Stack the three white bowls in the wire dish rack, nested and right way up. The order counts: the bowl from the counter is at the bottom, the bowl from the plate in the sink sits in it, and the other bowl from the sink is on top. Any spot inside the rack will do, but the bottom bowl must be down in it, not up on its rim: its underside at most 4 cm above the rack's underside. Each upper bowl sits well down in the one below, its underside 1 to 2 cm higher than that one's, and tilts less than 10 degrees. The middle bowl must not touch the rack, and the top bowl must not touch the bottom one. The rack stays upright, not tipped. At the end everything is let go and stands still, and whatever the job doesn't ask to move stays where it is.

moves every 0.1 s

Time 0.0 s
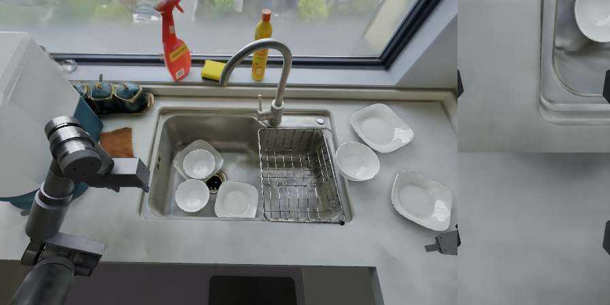C562 R639665266502600500600498496080e693639244 L429665306502600500600498499080e393645263

R497499504501503500500e497500503
R489498513505511500500e492499510 L503499502
R480495523508517501500e485498518 L503499501
R476492527510519502500e480497522 L502499501
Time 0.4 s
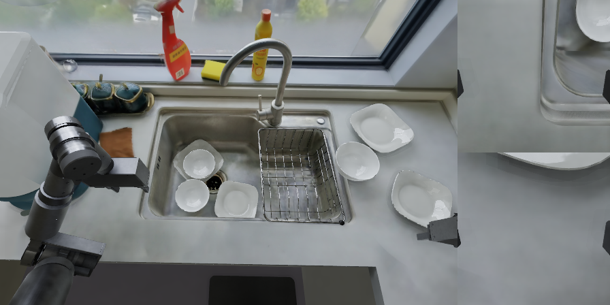C562 R634663273502600508597500477080e689638249 L429665306502600500600498499080e393645263

R476491524509518502500e481497520 L502499501
R483494515506512502500e487497514 L502499501
R493498506503504501500e495499505
hold
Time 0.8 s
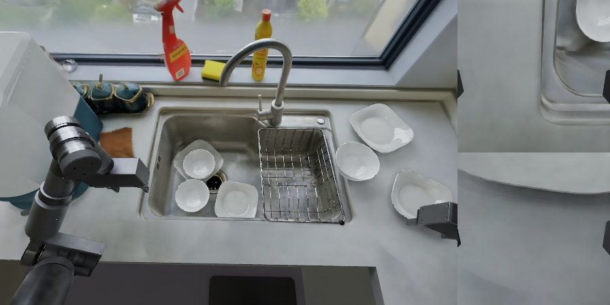C562 R628661278502599514593504463080e684637254 L429665306502600500600498499080e393645263

hold
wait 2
R498500503500502501500e499501501
R492499509502507502500e494501504
R485498517504514504500e488502509
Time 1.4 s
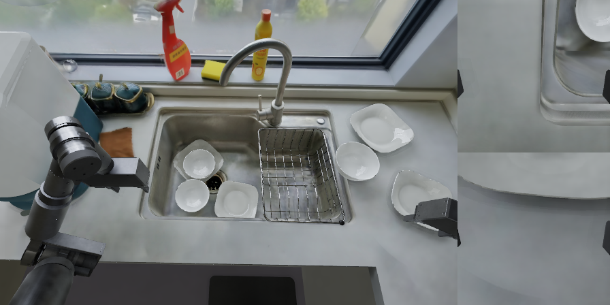C562 R626661281501599517589507455080e682638256 L429665306502600500600498499080e393645263

R477497524505520506500e482503512
R472496529505523508500e477502515
R468494532505525510500e473503516
R466493533505527510500e470502516
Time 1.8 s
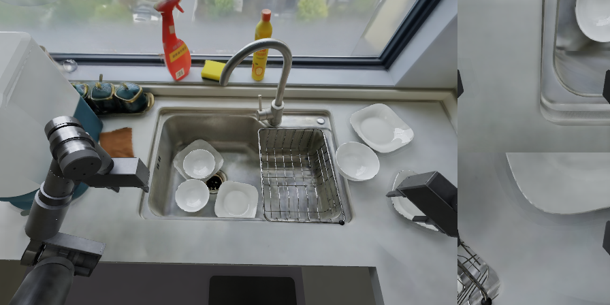C562 R615659295497597525564521426080e673639262 L429665306502600500600498499080e393645263

R465493532505527510500e469502516
R467493529505526510500e471501514
R470493525504523510500e473501512
R475494520504519508500e477501509
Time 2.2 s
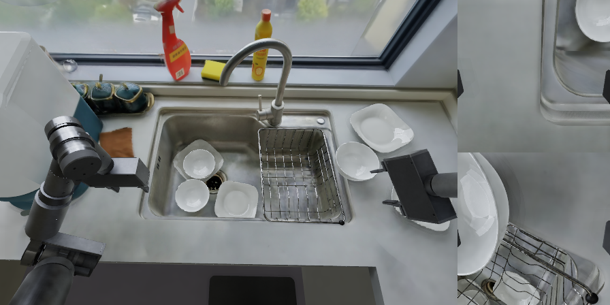C562 R604656306495594533531533411080e662639267 L429665306502600500600498499080e393645263

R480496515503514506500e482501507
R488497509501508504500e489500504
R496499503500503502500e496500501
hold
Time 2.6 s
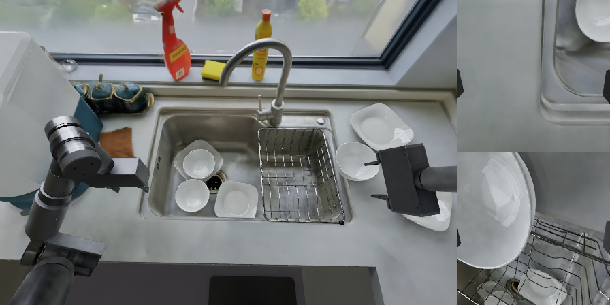C562 R598655311494593536515537408080e657639269 L429665306502600500600498499080e393645263

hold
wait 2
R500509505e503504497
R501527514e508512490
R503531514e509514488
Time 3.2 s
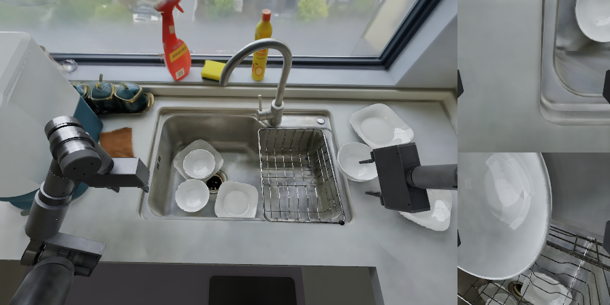C562 R598661315493592537515538409080e659641267 L429665306502600500600498499080e393645263

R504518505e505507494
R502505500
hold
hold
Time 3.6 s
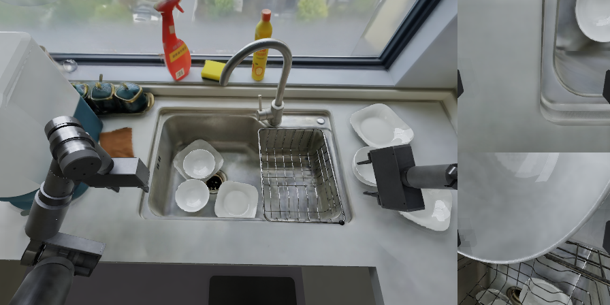C562 R598664315493593537515537408080e660643265 L429665306502600500600498499080e393645263

hold
hold
R510500495500505500500e504502497
R531501487500515500500e513505491
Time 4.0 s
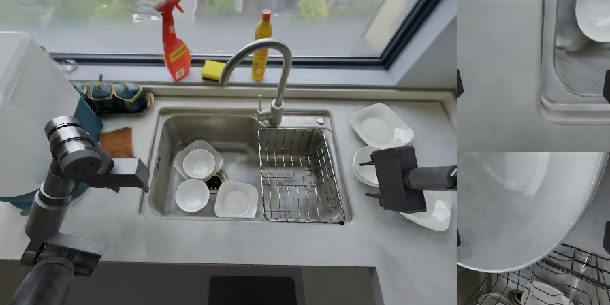C562 R602664314496593537508537407080e661644265 L429665306502600500600498499080e393645263

R534501486500516500500e516505489
R517501493500507499500e508502495
R504500499
hold
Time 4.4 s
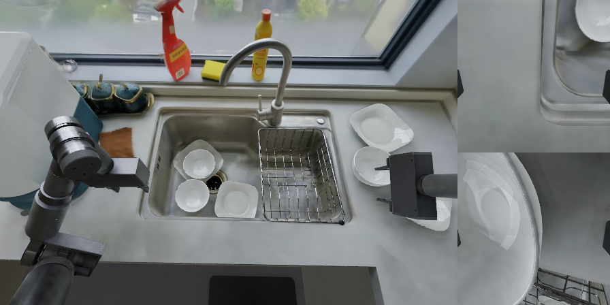C562 R609664311501593537499537407080e664645262 L429665306502600500600498499080e393645263

hold
hold
R500500500500500500460
R500500500500500500460
R500500500500500500460
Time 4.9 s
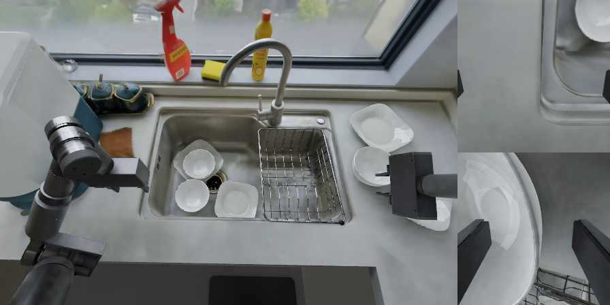C562 R609664311501593537499537407045e664645262 L429665306502600500600498499080e393645263

R500500500500500500460
R500500500500500500471
R500500500500500500491
hold
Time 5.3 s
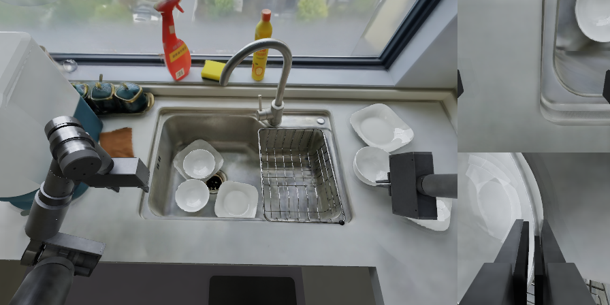C562 R609664311501593537499537407002e664644263 L429665306502600500600498499080e393645263

hold
hold
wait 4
R484485507505496502498e492496506
R453455517513488506498e476485519
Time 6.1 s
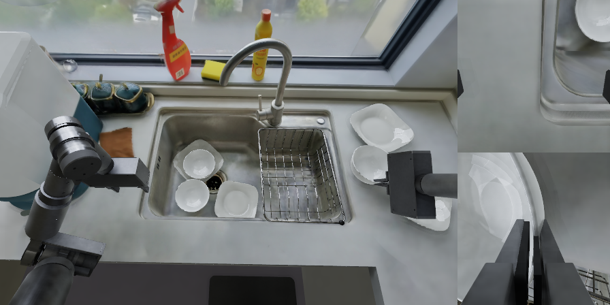C562 R604660313497591541502542409002e662644264 L429665306502600500600498499080e393645263

R447448516514486507499e472482522
R472471507507493503499e485490512
R494493501
hold
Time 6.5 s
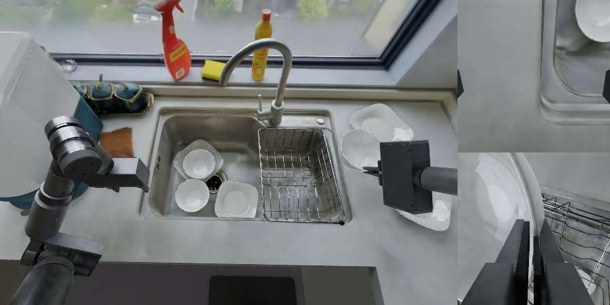C562 R593649316489586549509550414002e656640269 L429665306502600500600498499080e393645263

hold
hold
R493504502499499501499e497501500
R474518507497498501499e487503503
R454536512494498500499e474505505
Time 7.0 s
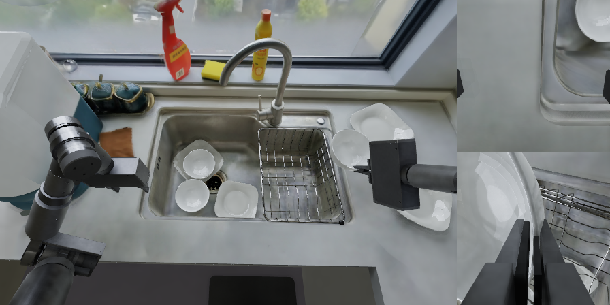C562 R589652318487587548509549413002e654640269 L429665306502600500600498499080e393645263

R439551512492498499499e463505507
R434562511493498497499e458505506
R438566509495498495499e457505505
R448562506497499494499e460503503
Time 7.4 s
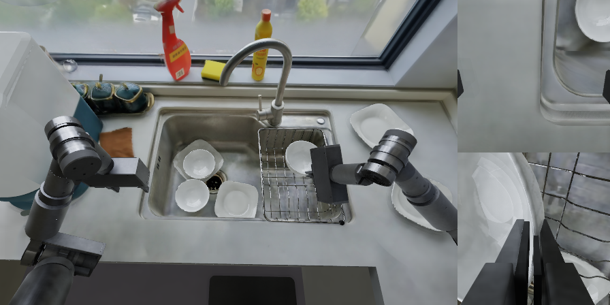C562 R560680325490592539512540409002e637643272 L429665306502600500600498499080e393645263

R462549504498499495499e468502501
R479530502499499496499e480501500
R492511500e492500500
R498502499
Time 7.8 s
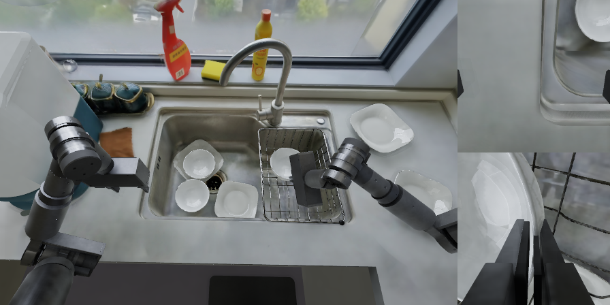C562 R553691326494592538515538409002e629643272 L429665306502600500600498499080e393645263

hold
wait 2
R500502500e501502499
R500507500e502504498
R500508500e502504498
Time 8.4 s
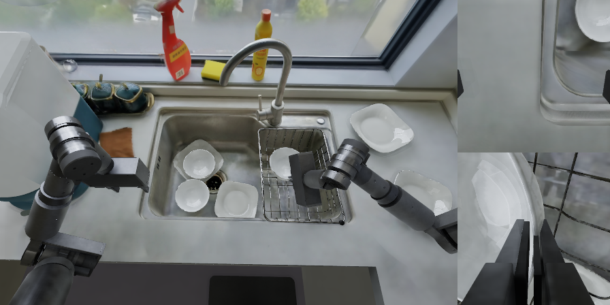C562 R552692326494592538515539409002e629643272 L429665306502600500600498499080e393645263

R500505499e501503498
hold
hold
hold
hold
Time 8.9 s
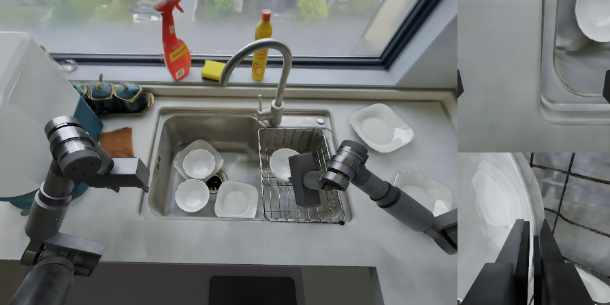C562 R553693326494592538515538409002e629644272 L429665306502600500600498499080e393645263

R500500500500500500540 L500500500500500500462
R500500500500500500540 L500500500500500500462
R500500500500500500523 L500500500500500500482
hold
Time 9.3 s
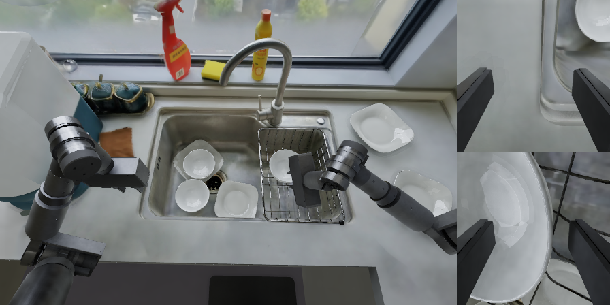C562 R553693326494592538515538409041e629644272 L429665306502600500600498499044e393645263

hold
hold
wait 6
R502497499500499501500e505501499
R508489496500498504500e516503498
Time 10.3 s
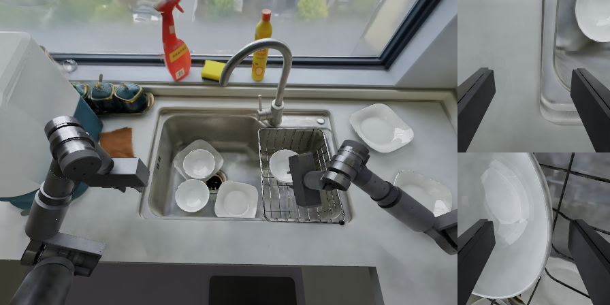C562 R553692325492592538515539409041e631644271 L429665306502600500600498499043e393645263

R518477493500497507500e530504496
R530465490501496509500e542505492
R541456488503495509500e551506488
R552451484506494508500e557505483
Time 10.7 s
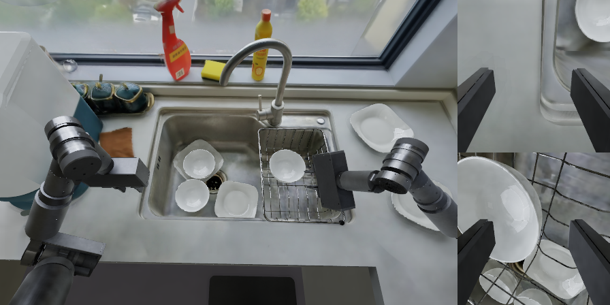C562 R565676319477589539518543412041e648646267 L429665306502600500600498499043e393645263

R559450481510494507500e562503478
R564452477512495504500e562500474
R566458474513495500500e558497472
R560466473513496497500e551495471
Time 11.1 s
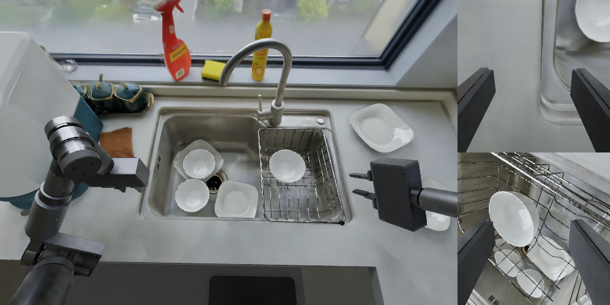C562 R587658309469581550524557421041e670646258 L429665306502600500600498499043e393645263

R552476475512497495500e542494474
R540484480510498494500e532494479
R524491488506500496500e518496488
R509496496e507498495
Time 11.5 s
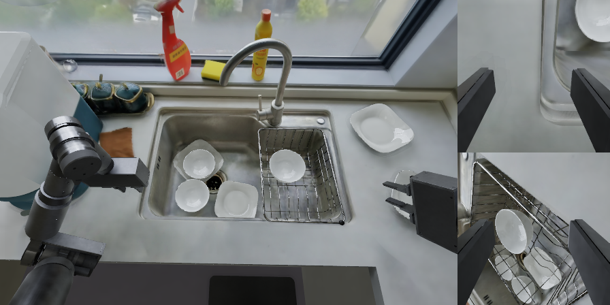C562 R604650300473576560531566431041e683644249 L429665306502600500600498499043e393645263

R502500499
hold
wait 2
L505502505e507502503
L517508516499503500500e525505509
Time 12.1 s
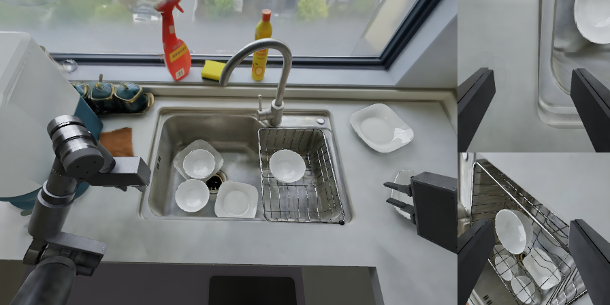C562 R604650300473575560531566431041e684644249 L430666308502600499600498498043e397645264

L533514527498506499500e546508516
L545517530497508500500e561508518
L550516524495509501500e565504517
L546512517496509502500e558500513
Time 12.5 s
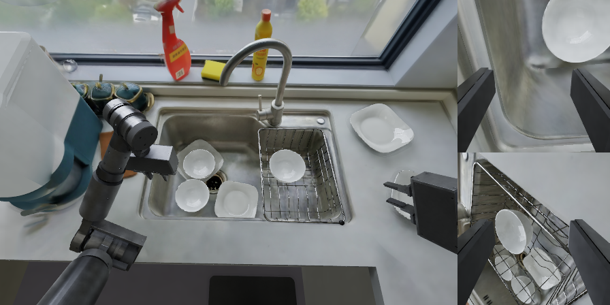C562 R604650300473575560531566431041e684644249 L446673319500600494599500487043e418648270

L532507509498506502500e538499507
L516503502e516499503
L504500500
hold
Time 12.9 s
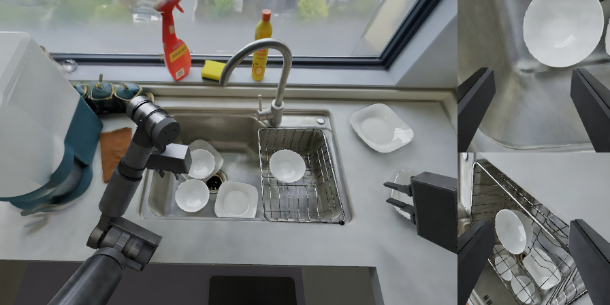C562 R604650300473575560531566431041e684644249 L453674320499600493599500483043e427648271

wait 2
L504505503e503501500
L513516511501503502500e513503499
L523530519503507505500e525507497
L532541524504510507500e535509495
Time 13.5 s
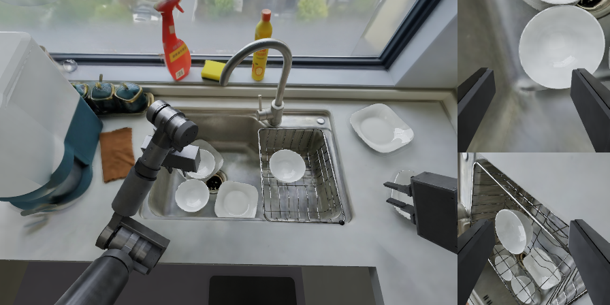C562 R604650300473575560531566431041e684644249 L457680326494600497598505479043e431649271

L537546525505514510500e542510492
L539545525506517513500e545509490
L539540523507519514500e544507489
L534530518507519514500e538505489
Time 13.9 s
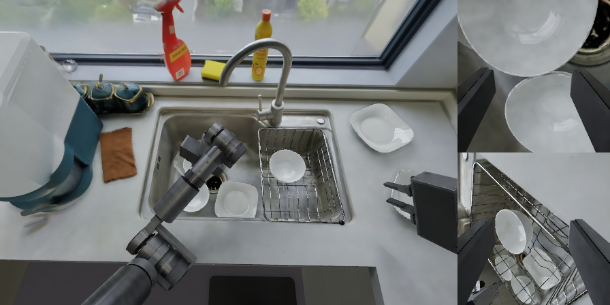C562 R604650300473575560531566431041e684644249 L473700339475596514584529455043e450653267

L529520513505516511500e530503490
L519512507502510506500e519501494
L509504501501504502500e508501497
L503501499
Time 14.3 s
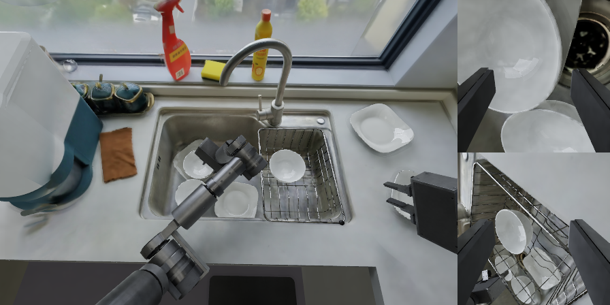C562 R604650300473575560531566431041e684644249 L480704342470593521575537446043e457654264

hold
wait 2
L500513501e500502498
L501538502e500506494
L500544500e501507494
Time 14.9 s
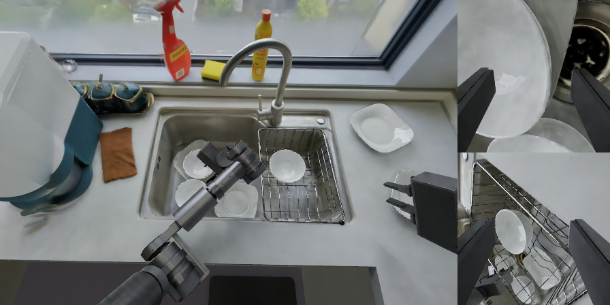C562 R604650300473575560531566431041e684644249 L481711343470593522575537446043e457655263

L499523498e501504497
L499505498
hold
hold
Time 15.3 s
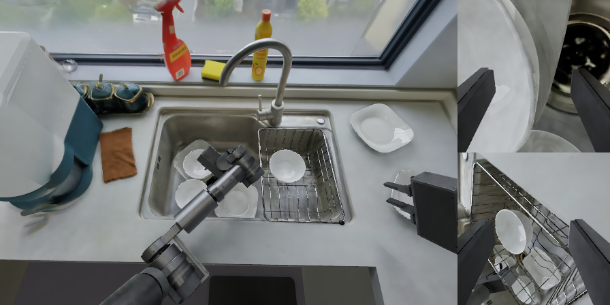C562 R604650300473575560531566431041e684644249 L480718342470593521575537445043e457656262

hold
hold
L500500500500500500460
L500500500500500500460
L500500500500500500478
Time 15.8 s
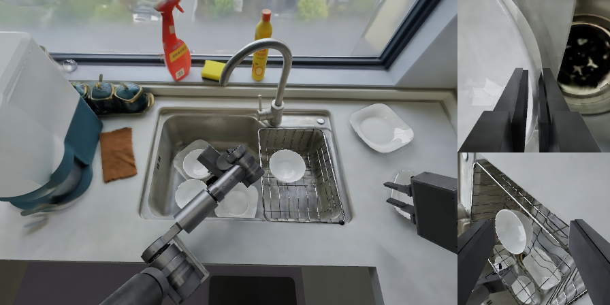C562 R604650300473575560531566431041e684644249 L480717343469593522575538446004e457656262

hold
hold
hold
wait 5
L509488505500504499497e501495504
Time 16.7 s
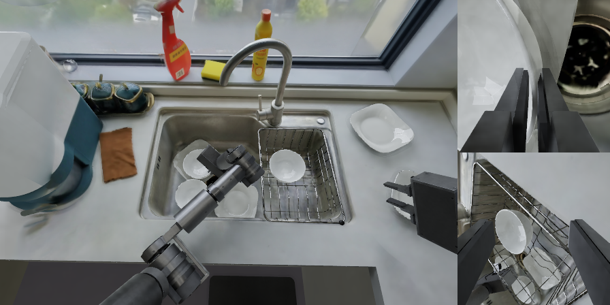C562 R604650300473575560531566431041e684644249 L480716343469593522575537445004e457654263

L533455514502514496497e502483513
L559414520506527494497e503470523
L578383514509539495497e505457529
L585371496511547499497e506448531
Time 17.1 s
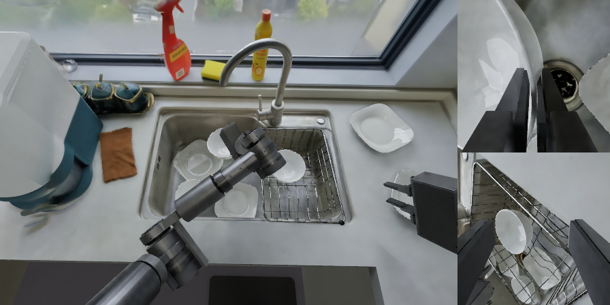C562 R604650300473575560531566431041e684644249 L503687347487593534552536422003e458645270

L579377475512550504497e506445528
L563397460511548508497e506448522
L544425459510538509497e505458515
L524457472507523506497e503473509
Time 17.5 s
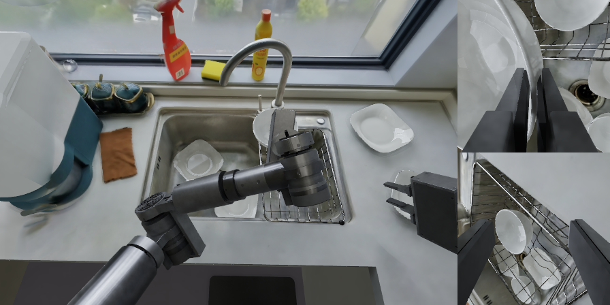C562 R604650300473575560531566431041e684644249 L532643330510587548484549414003e461624280

L508483489503509502497e500489503
L501495499
hold
hold
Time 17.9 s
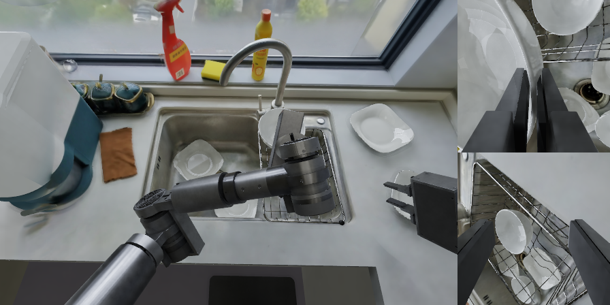C562 R604650300473575560531566431041e684644249 L533641328511587549480550416003e462622280

hold
L505513501499501501497e501505498
L517547503495504502497e503517493
L526584501491507502497e505530488
L526604495489507503497e506537483
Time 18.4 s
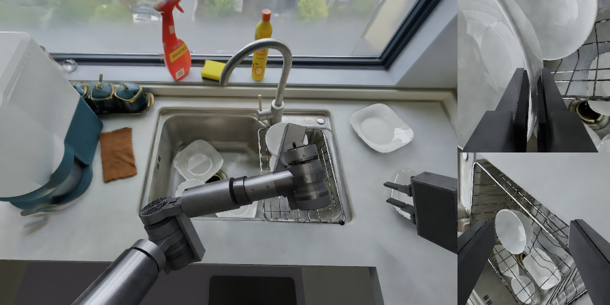C562 R604650300473575560531566431041e684644249 L541665329512590541472543414003e463629278

L520600490490506503497e506534483
L512568489494504501497e504523487
L504528494497502501497e501510494
L500506498
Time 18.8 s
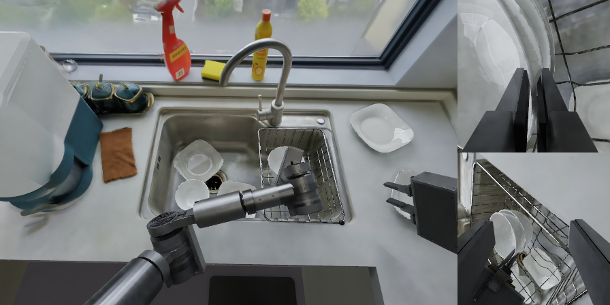C562 R604650300473575560531566431041e684644249 L545688326512594533467535412003e464638273

hold
hold
hold
L500502500e499502499
L500507500e499504498
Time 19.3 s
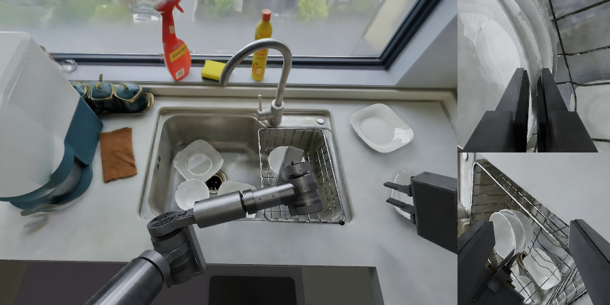C562 R604650300473575560531566431041e684644249 L545688326512594533467535413003e464638273

L500509500e498504498
L500505500e499502499
hold
hold
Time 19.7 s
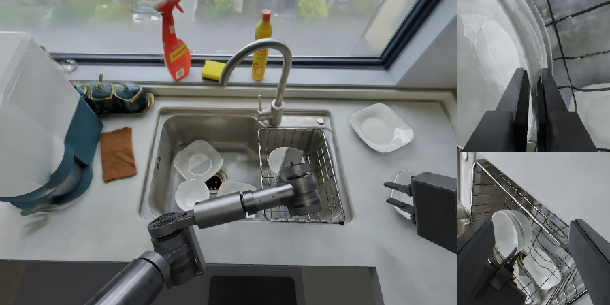C562 R604650300473575560531566431041e684644249 L545690326512594533467535413003e464638273

hold
hold
L500500500500500500539
L500500500500500500539
L500500500500500500522
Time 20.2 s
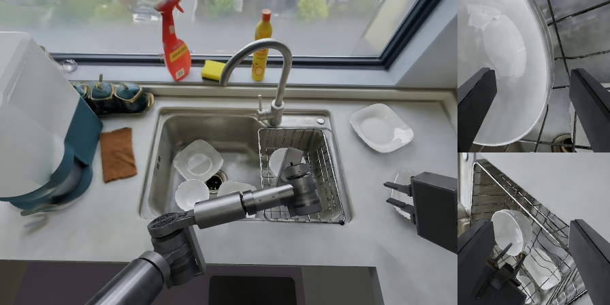C562 R604650300473575560531566431041e684644249 L545690326512594533467535413041e464638273

hold
hold
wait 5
L499499500500498499500e499501500
L495493501499492497500e498501500
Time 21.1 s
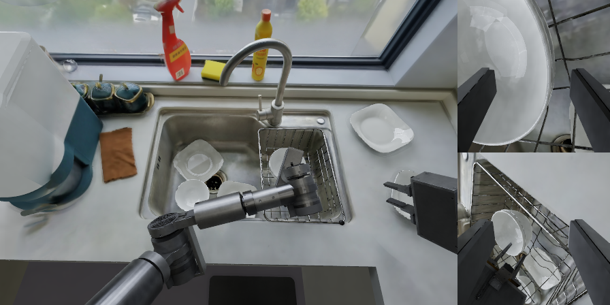C562 R604650300473575560531566431041e684644249 L545689326512593533470536412042e464639272

L490486501497485495500e499501500
L485481503496479493500e498501500
L482477503495474492500e498501500
L479474503494471491500e498500500
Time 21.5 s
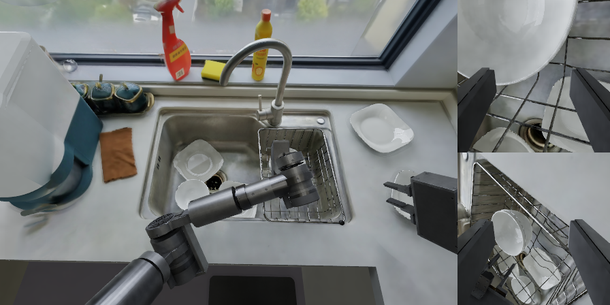C562 R604650300473575560531566431041e684644249 L537681327510595531506530405042e463639272

L476473502494469490500e496501500
L474473502495469490500e496501500
L474476501495470491500e497501500
L475479500495472492500e498501500
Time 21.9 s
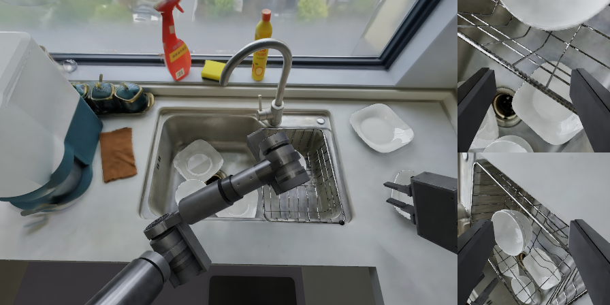C562 R604650300473575560531566431041e684644249 L527671327509596527552519417042e462640272

L479482500495477493500e498500500
L484487500496483495500e499500500
L490492500498490497500e499500500
L496497500500496499500e499501500
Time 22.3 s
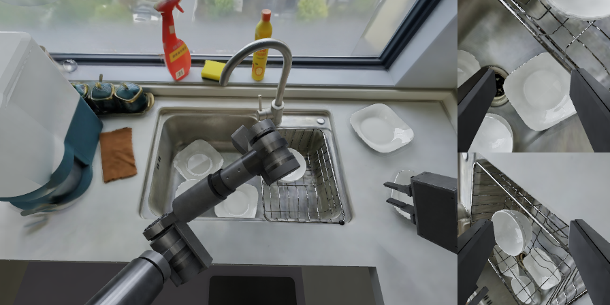C562 R604650300473575560531566431041e684644249 L521666327509596525569511429042e462640272

hold
hold
hold
hold
L498502501499498500500e500500500
